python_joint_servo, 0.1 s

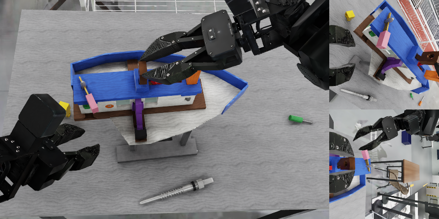R joints -65 -50 61 -97 -47 26 60, 475 -31 325, -6 87 -48, 100 7 0, 28. L joints -60 68 -74 -138 96 41 30, 381 85 202, 46 -48 -74, -72 -69 -1, 36. Camera 153 3 867, 40 -10 -91, -6 -99 8
right.servo_j([-1.136, -0.875, 1.072, -1.695, -0.829, 0.459, 1.055])
right.gripper.move(0.028)
left.servo_j([-1.047, 1.191, -1.300, -2.407, 1.678, 0.710, 0.527])
left.gripper.move(0.036)

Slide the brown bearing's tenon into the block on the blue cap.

right.servo_j([-1.133, -0.867, 1.076, -1.682, -0.821, 0.450, 1.056])
right.gripper.move(0.000)
